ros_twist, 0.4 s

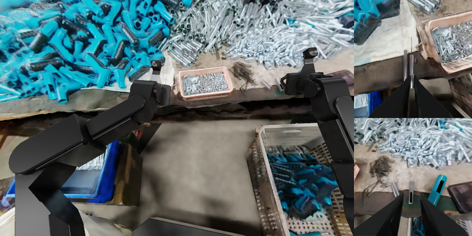R 722 -249 657, 75 16 -64, 21 -98 0, 34. L 605 204 648, 53 -1 -85, 0 -100 1, 9. Camera 243 41 1149, 48 15 -86, 17 -98 -8

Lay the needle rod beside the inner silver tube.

right_twist: {linear: {x: 0.004, y: 0.007, z: -0.073}, angular: {x: 0.00, y: 0.00, z: -0.02}}
right_gripper: {position: 0.036}
left_twist: {linear: {x: 0.000, y: 0.000, z: -0.057}, angular: {x: 0.00, y: 0.00, z: 0.00}}
left_gripper: {position: 0.000}
